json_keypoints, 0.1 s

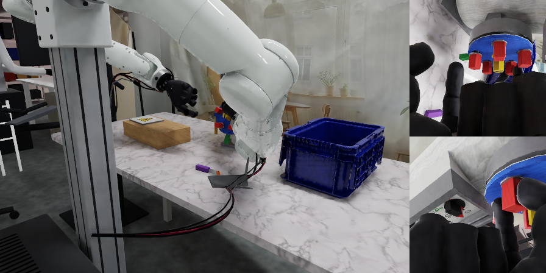R 503 -78 162, 71 48 -53, -26 -51 -82, 15, tips -10 -145 193, -1 -159 185, -30 -138 94, -13 -136 83, 2 -128 80. L 447 92 150, 57 3 -82, 5 -100 0, 25, tips -32 150 185, -22 173 181, -29 139 86, -18 136 76, 1 130 70. Camera -291 -662 371, 70 65 -29, 68 -73 0
{"right": {"points": [418.5, -135.4, 225.2, 507.8, -69.3, 176.5, 498.6, -87.3, 147.9], "thumb": [-9.8, -144.8, 193.4], "index": [-1.0, -159.4, 184.8], "middle": [-29.8, -137.5, 94.4], "ring": [-13.3, -136.4, 82.5], "little": [1.9, -128.4, 80.1]}, "left": {"points": [378.7, 88.4, 248.5, 448.6, 69.7, 150.1, 446.3, 115.0, 150.3], "thumb": [-32.5, 150.1, 184.9], "index": [-21.5, 172.6, 180.6], "middle": [-29.0, 139.0, 85.6], "ring": [-17.9, 136.0, 75.8], "little": [0.9, 130.2, 69.7]}}

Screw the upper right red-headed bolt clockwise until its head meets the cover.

{"right": {"points": [419.1, -136.5, 224.3, 511.2, -67.2, 182.1, 497.4, -93.5, 140.2], "thumb": [-15.8, -138.5, 196.9], "index": [-5.3, -168.3, 190.9]}, "left": {"points": [378.5, 88.3, 248.4, 448.7, 68.0, 150.1, 446.1, 116.7, 150.3], "thumb": [-31.8, 150.6, 184.6], "index": [-21.4, 172.4, 180.5]}}
